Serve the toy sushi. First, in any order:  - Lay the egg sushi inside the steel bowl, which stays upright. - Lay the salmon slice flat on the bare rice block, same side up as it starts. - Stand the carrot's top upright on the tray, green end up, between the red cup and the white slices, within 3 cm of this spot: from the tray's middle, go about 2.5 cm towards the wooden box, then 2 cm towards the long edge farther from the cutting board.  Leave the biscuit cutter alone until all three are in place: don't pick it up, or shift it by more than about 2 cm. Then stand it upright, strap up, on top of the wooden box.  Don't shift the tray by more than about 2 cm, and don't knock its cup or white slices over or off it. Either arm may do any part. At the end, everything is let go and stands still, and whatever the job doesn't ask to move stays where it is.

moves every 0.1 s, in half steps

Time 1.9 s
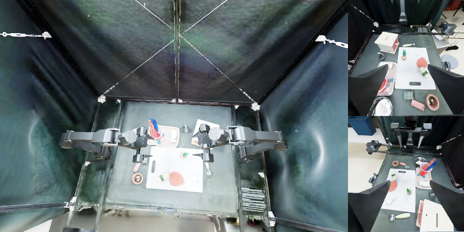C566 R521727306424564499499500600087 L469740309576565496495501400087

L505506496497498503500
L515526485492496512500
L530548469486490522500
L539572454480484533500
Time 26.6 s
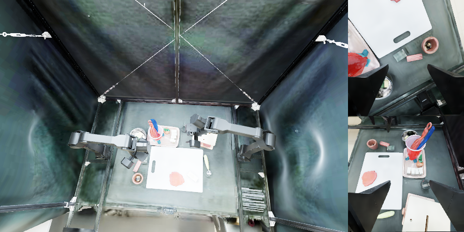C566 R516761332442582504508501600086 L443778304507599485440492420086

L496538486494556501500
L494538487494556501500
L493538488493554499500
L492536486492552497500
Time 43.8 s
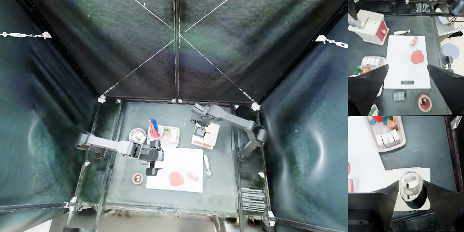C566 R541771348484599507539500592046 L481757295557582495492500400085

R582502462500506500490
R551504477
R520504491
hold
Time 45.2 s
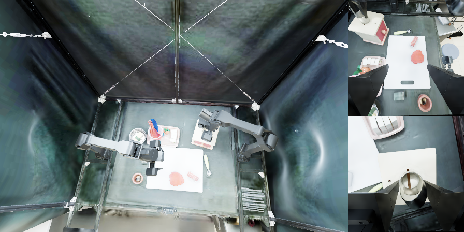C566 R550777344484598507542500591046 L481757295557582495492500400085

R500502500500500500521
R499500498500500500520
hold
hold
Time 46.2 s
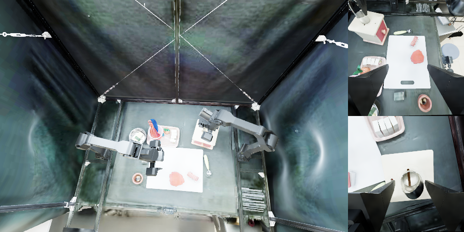C566 R549772344484598508541500591067 L481757295557582495492500400085

R497420473502492510507
R496420460502488514508
R495424450502486514500
R494430441503486516507
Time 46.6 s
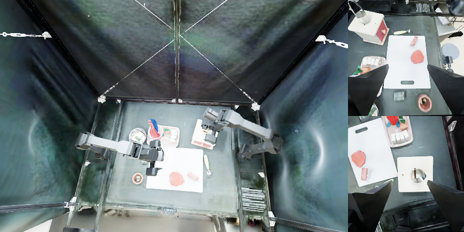C566 R549756335474596507534502594078 L481757295557582495492500400085

R494434437502486519505
R494440431503484523508
R494444426503482523505
R498468455504488514500
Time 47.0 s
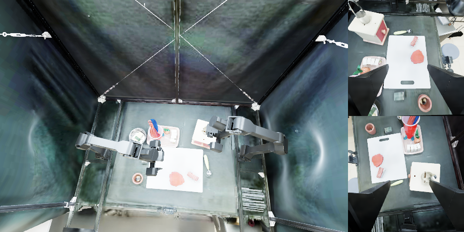C566 R547745322460592505523504597086 L481757295557582495492500400085

R499488487
hold
hold
hold
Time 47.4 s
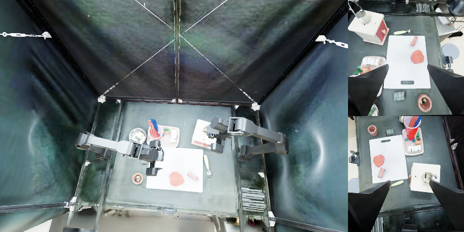C566 R547744321459591506522504597086 L481757295557582495492500400085

hold
hold
hold
hold
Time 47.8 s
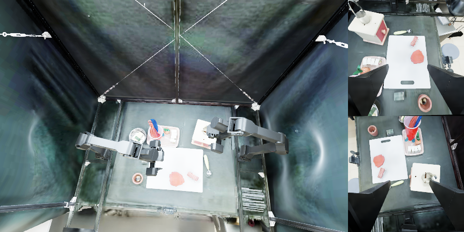C566 R547744321459591506522504597086 L481757295557582495492500400085

hold
hold
hold
hold
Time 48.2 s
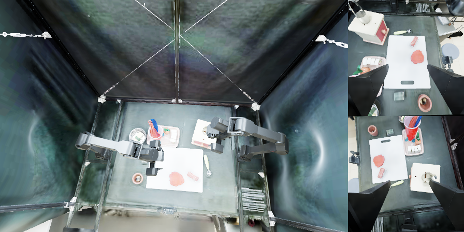C566 R547744321459591506522504597086 L481757295557582495492500400085

hold
hold
hold
hold
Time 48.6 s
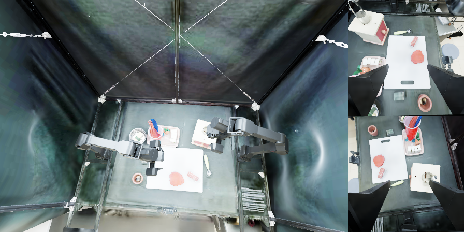C566 R547744321459591506522504597086 L481757295557582495492500400085

done
